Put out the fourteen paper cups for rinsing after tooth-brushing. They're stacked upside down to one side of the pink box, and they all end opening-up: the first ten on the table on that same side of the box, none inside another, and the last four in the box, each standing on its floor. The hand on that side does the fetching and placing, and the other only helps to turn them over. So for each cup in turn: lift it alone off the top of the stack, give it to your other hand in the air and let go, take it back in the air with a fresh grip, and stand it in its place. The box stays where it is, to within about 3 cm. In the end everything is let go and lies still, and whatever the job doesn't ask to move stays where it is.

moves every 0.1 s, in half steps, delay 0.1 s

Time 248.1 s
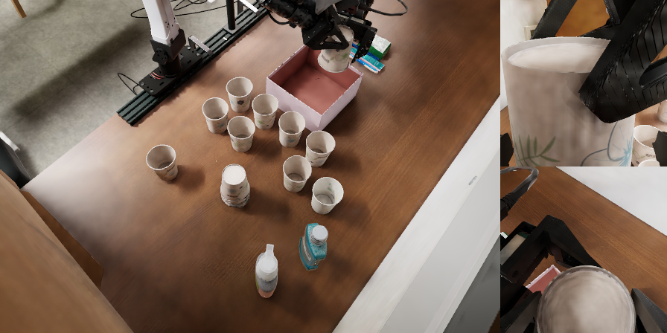C563 R550641402582557503506496400054 L549652401455501411411496545092

R493502510
R493502510
R493500507
R496498504
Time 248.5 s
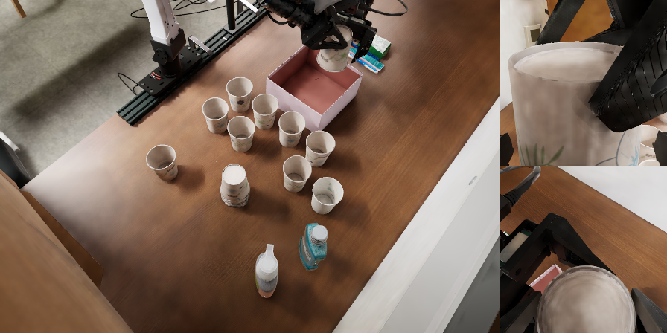C563 R549641403582557503506498400054 L549652401455501411411496545092

hold
hold
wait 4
L500500500500500500495
L500500500500500500495
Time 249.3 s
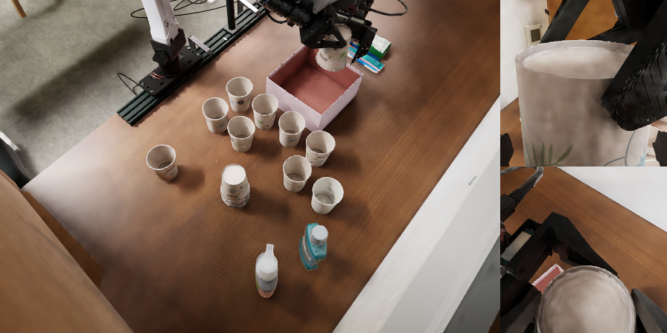C563 R549641403582557503506498400054 L549652401455501411411496545091

L500500500500500500490
L500500500500500500490
L500500500500500500490
L500500500500500500490
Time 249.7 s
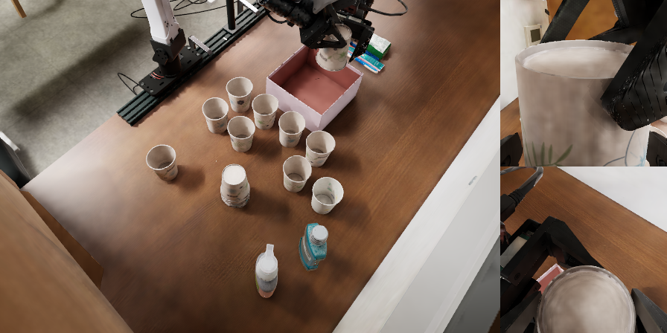C563 R549641403582557503506498400054 L549652401455501411411496545078

L500500500500500500490
L500500500500500500490
L500500500500500500490
L500500500500500500490
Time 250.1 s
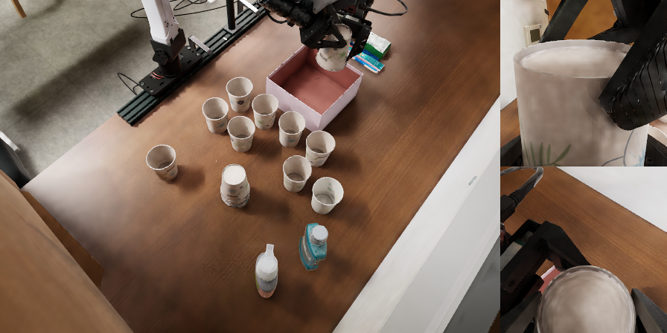C563 R549641403582557503506498400054 L549652401455501411411496545067

L500500500500500500495
R500500500500498500539 L500500500500500500495
R500500500500498500539 L500500500500500500495
R475484499500498500521 L500500500500500500505
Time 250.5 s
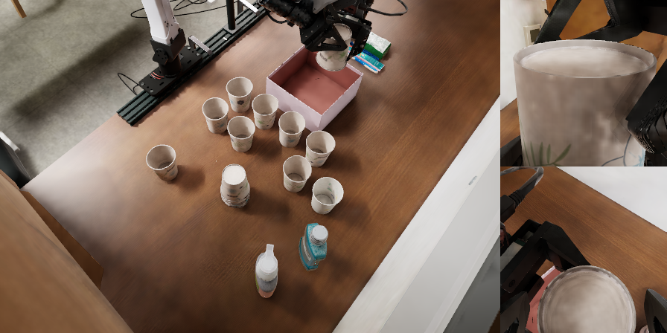C563 R549641403582557504506498400091 L549652401455501411411496545067

R451466497
R446456499
R445454494496506490500
R446464499495510486500
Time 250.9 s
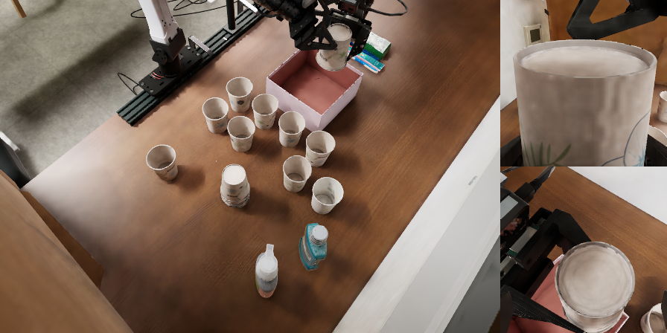C563 R541636404582557504506499400092 L549652401455501411411496545067

R456494503495522480500 L500500500522500540500
R470514503495532477500 L500500500542500582500
R477540502499542479500 L500500500561500616500
R483550502503546480500 L500500500569500633500
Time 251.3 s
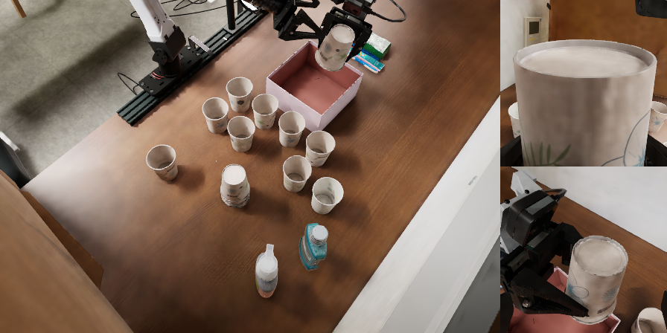C563 R535634406590543495498492400092 L549653401455501411414473543067

R483552497503550480500 L500500500573500643500
R482550492503552480500 L500500500575500646500
R481550488502554479500 L500500500577500648500
R481548483502556479500 L500500500577500648500
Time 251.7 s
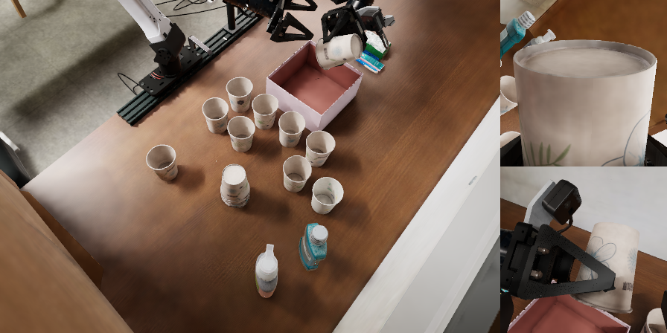C563 R534641413594526477478493403092 L550655401455502411461410518067

R498546469503550483500 L500498500575500649500
R512544458502544487500 L500498500574500645500
R514538459502534496500 L500498500557500609500
R518540467504522504500 L501498501534500567500
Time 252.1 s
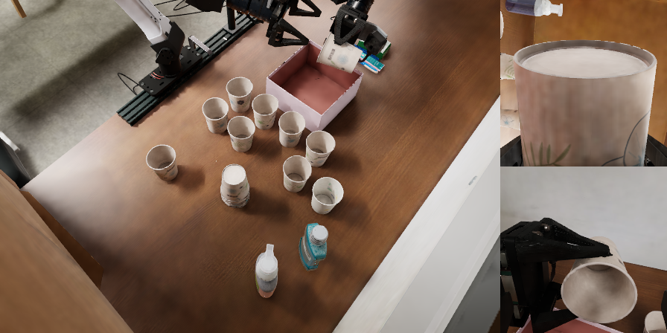C563 R535645411591515462462495408092 L549656401455502411521403487067

R521524469504516504500 L500498500519500534500
R523516472503510503500 L500498500509500519500
R523504475503508500500 L500498500505500509500
R523490475500508497500
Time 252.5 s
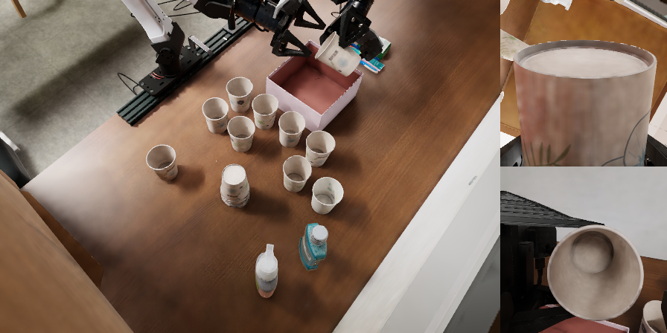C563 R538651410589519458458495409092 L549656401455502411540411477067

R525484477500508494500
R525484477500506494500
R523486475502506496500 L500496500
R520486478500506497500 L500494500
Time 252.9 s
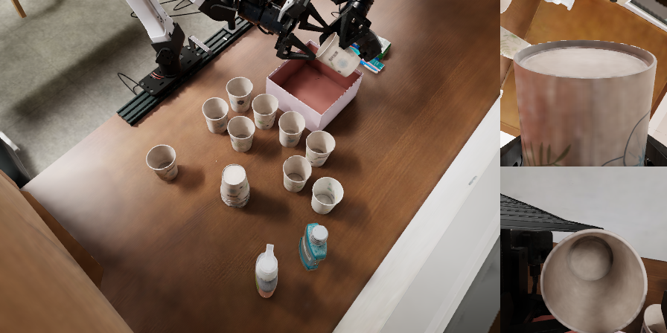C563 R540652407588519457457495410092 L549657401455503411542412476067

R516482482502506496500 L500494500
R513482485500504494500 L500494500
R512482486500504494500 L500494500
R512486486 L500494500
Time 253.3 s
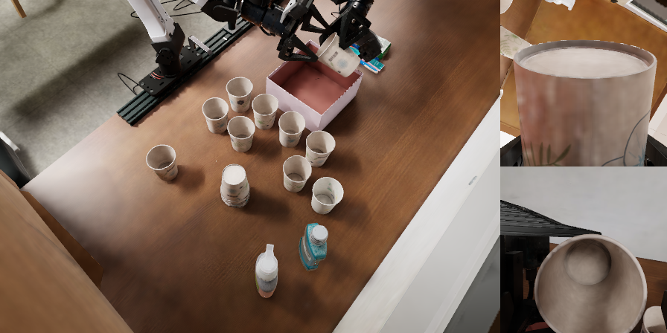C563 R541652407588518457457495410092 L549657401455503411542413476067

R510488485 L500494500
R507488487 L500496500
R504490493
R503494497
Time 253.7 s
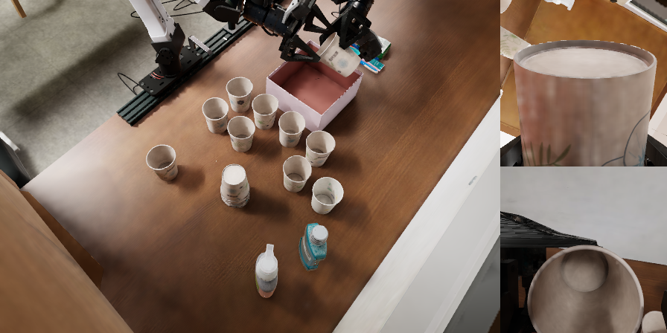C563 R542650406588517455456496411092 L549657401455503411542413476067

hold
hold
hold
hold
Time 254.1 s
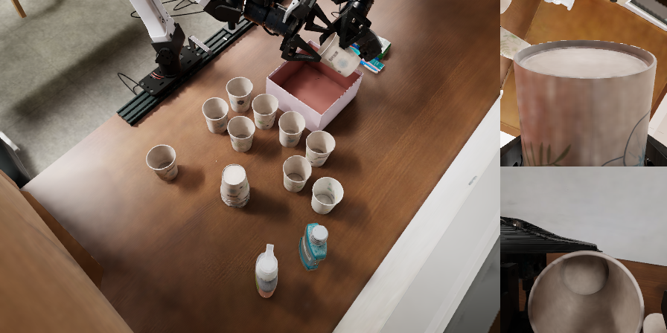C563 R543650406588517455455496411092 L549657401455503411542412476067

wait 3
R500500500500500500495
R500500500500500500495
R500500500500500500490
R500500500500500500490
R500500500500500500490
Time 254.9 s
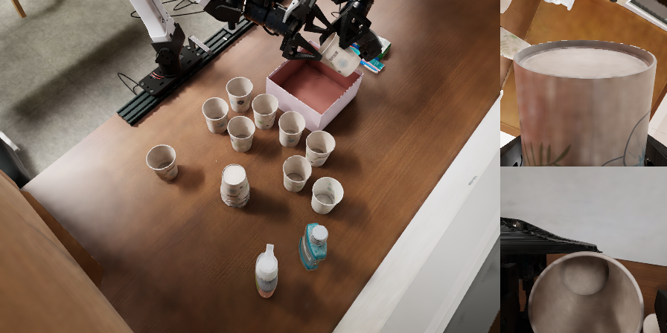C563 R543650406588517455455496411079 L549656401455503411541412476067

R500500500500500500490
R500500500500500500490
R500500500500500500490
R500500500500500500490
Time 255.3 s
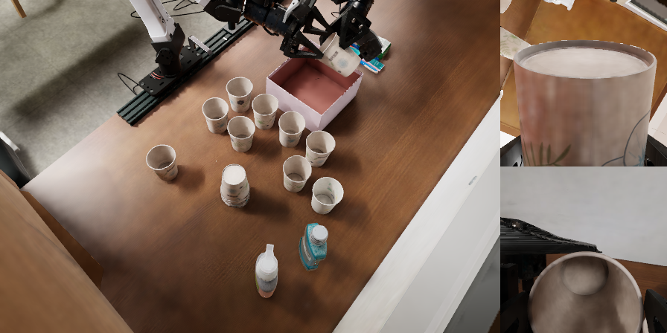C563 R543650405588517455455496411071 L549656401455503411541412476067

R500500500500500500495
R500500500500500500495 L500498500500500500526
R500500500500500500495 L500498500500500500526
R485500473500500500505 L500498500500500500514
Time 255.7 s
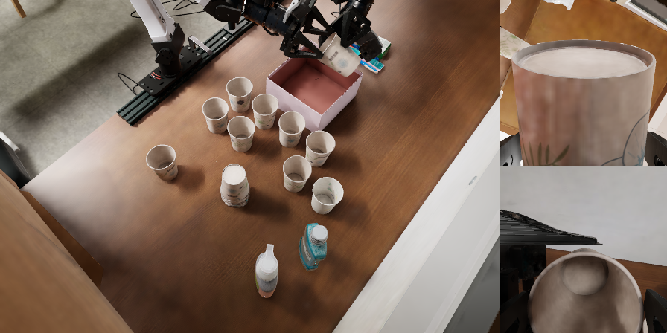C563 R543650405588517455455496411071 L549656401455503411541412476084

R472500447
R470500445
R463502455500496503500
R456508456500494506500
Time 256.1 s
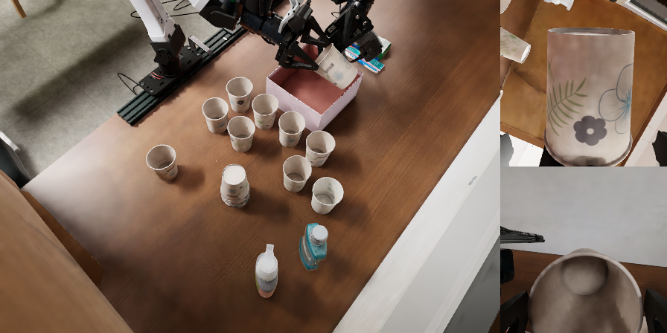C563 R539650396586517452451498413071 L549656401455503411541412476091

R458510465500494506500
R445524483510498513500
R432540498519504523500
R441530501518506519500
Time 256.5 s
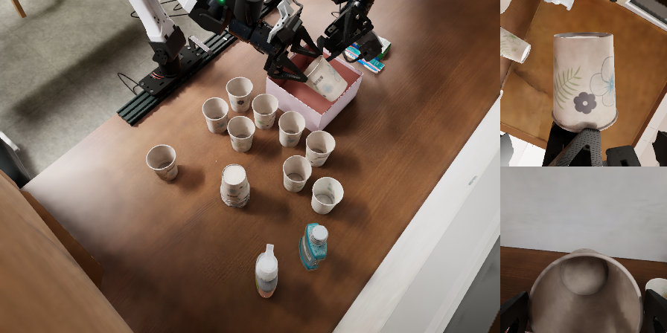C563 R530652388583526450449499414071 L549656401455503411541412476091

R438522496519512515500 L500500500480500464500
R429528493522516518500 L500500500462500428500
R439514491519516512500 L500500500461500424500
R439500489517518509500 L500500500453500410500
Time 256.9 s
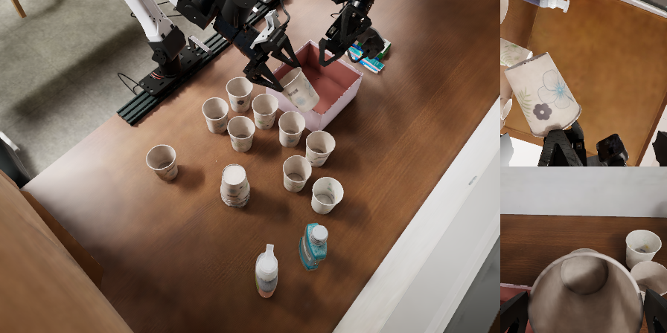C563 R519658387574543448442502418071 L549656401455503411521403487091

R433504484519520512500 L500500500446500397500
R441504487517518509500 L500500500453500410500
R441504487518518510500 L500500500449500400500
R432510487521518516500 L500500500443500391500
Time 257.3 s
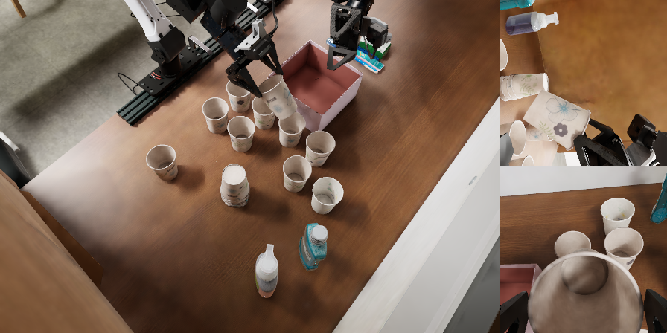C563 R509660385564555447433505426071 L550655401455503411476403509091

R442506489517516512500 L501500501452500405500
R444504490515516510500 L501500501447500401500
R434510491521516513500 L500500500445500392500
R444510493517514512500 L499500501451500408500
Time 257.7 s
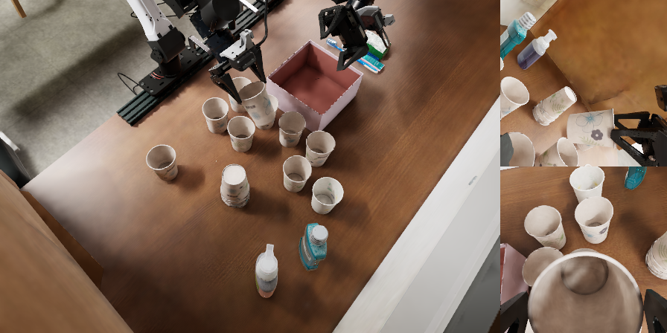C563 R497663382550569448424506435071 L550654401455502411435431531091

R444508493517514512500 L499500501449500400500
R436516494521516516500 L500502500445500392500
R445516491519514515500 L500500500452500405500
R444518490519512515500 L500502500468500437500
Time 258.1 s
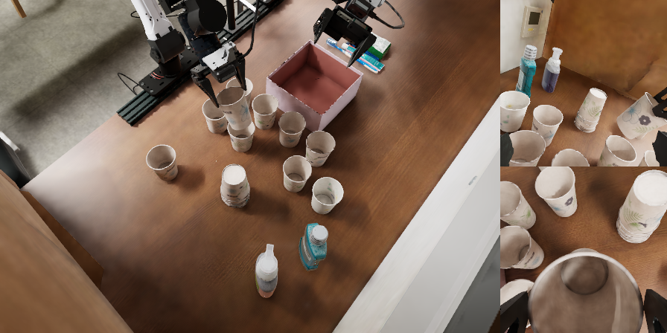C563 R486665380538578451417506445071 L549653401455502411412479544091

R437522491524512519500 L500502500481500466500
R445520494518510516500 L500502500491500484500
R446520493519508517500 L500502500495500491500
R435524493522512520500
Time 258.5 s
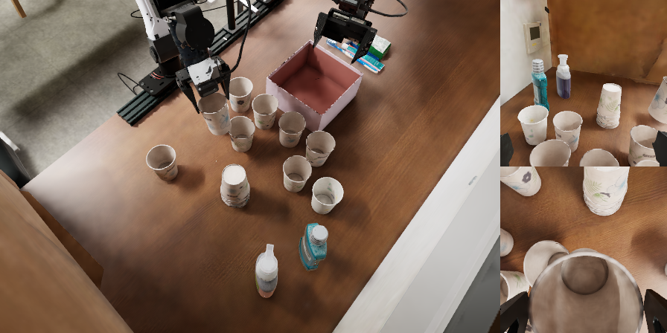C563 R478668378526586457411504454071 L549652401455502411411494545091

R446520493519508517500
R448528494521510519500
R442538494525514523500 L500504500
R449562496518510519500 L500506500
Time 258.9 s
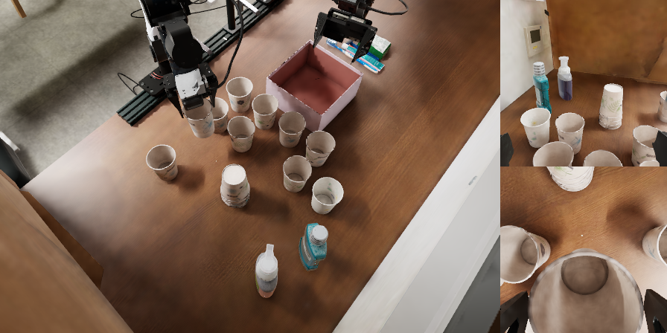C563 R469672376515593467407501463071 L549652401455501411411497545091

R460572499510504513500 L500506500
R469576508505498509500 L500506500
R475564521508496509500 L500506500
R484560521508494509500 L500506500
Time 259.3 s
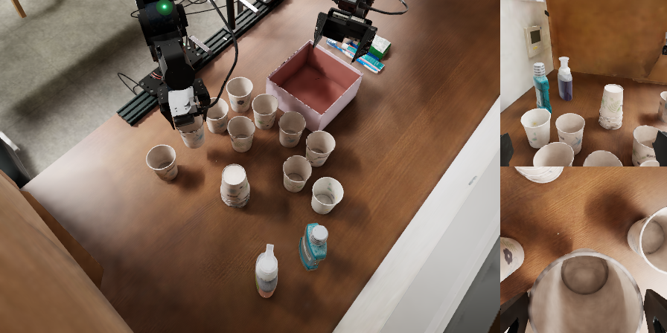C563 R464680373509595469405499468071 L549652401455501411411497545091

R490556518507494507500 L500506500
R488558519508496506500 L500506500
R488554522508496506500 L500506500
R488548522508496506500 L500506500
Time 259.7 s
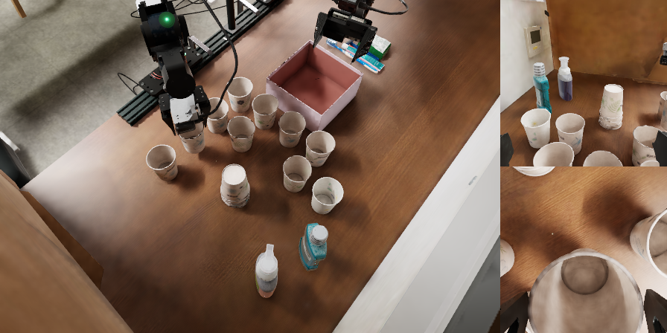C563 R464686373509595469406498467071 L549652401455501411411497545091

R488544522508496506500 L501506501
R488542522508496506500 L500506500
R488542522508496506500 L500506500
R489542524508496506500 L499506501
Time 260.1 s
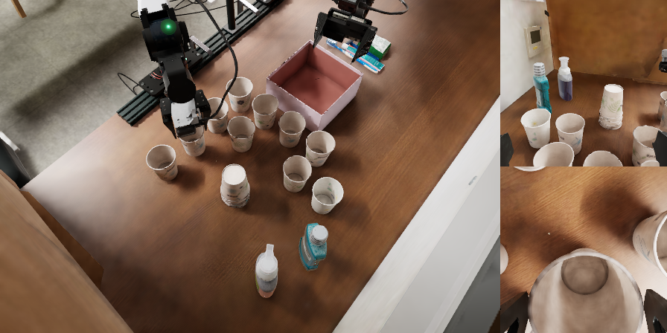C563 R463690373509595469406498467071 L549652401455501411411497545091

R489538524508496506500 L499506501
R489532524508496506500 L500506500
R490526521508496506500 L500506500
R490524521508496506500 L499506501
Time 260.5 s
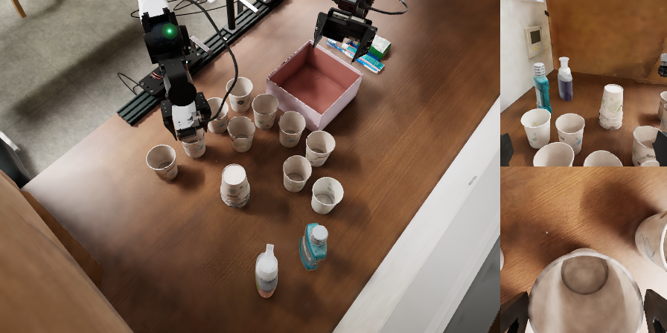C563 R463691373509595469406498466071 L549652401455501411411497545091

R490524521507496504500 L499506501
R491518517506498503500 L500506500
R496510510 L500506500
L500506500
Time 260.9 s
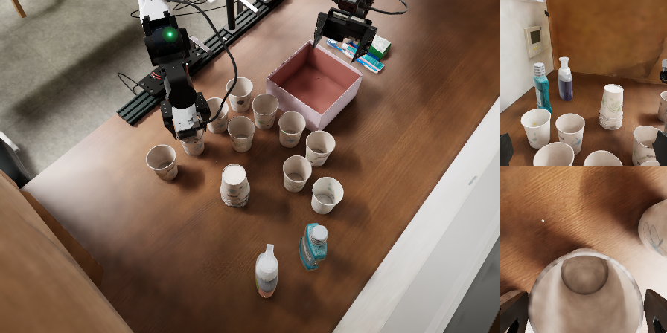C563 R462694376508596473406498465071 L549652401455501411411497545091

L500506500
L500504500
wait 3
R500498500500500500516
R500498500500500500516
R502472493487500495509
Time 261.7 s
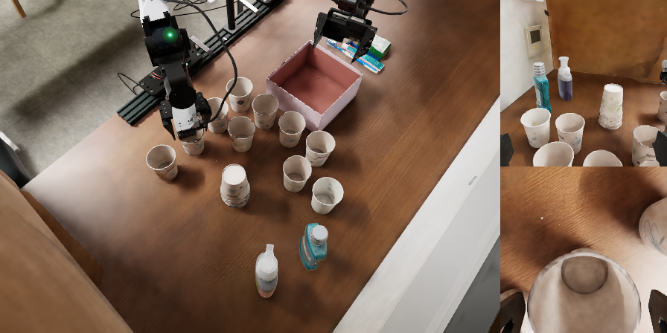C563 R462695376508596473406497465086 L549652401455501411411497545091

R505444487476500492500
R505422485465500489500
R505416487464500488500
R512428486473496489500
